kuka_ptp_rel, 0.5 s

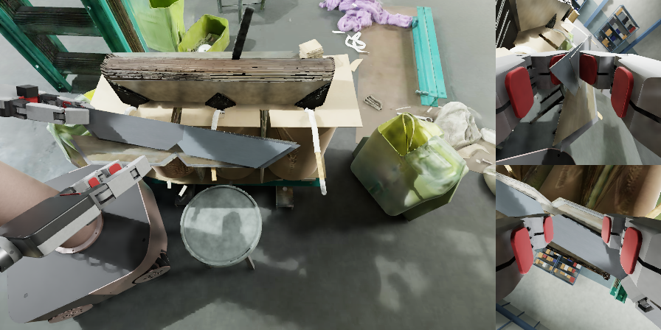R joints -134 89 -128 102 -27 -7 -30, 349 -108 631, 64 57 -51, -76 50 -41, 75. L joints -45 -95 138 -68 -14 -46 1, 296 68 648, 83 -51 -21, -28 -73 62, 11. Camera 502 -482 1174, 16 42 -89, 90 -42 -3

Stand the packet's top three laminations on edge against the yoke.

R: PTP_REL {A1 -3.36, A2 25.52, A3 -1.06, A4 12.64, A5 7.35, A6 -26.13, A7 23.08}
L: PTP_REL {A1 2.02, A2 3.48, A3 -3.38, A4 -9.00, A5 10.31, A6 9.46, A7 16.84}
L: GRIP(10.3)
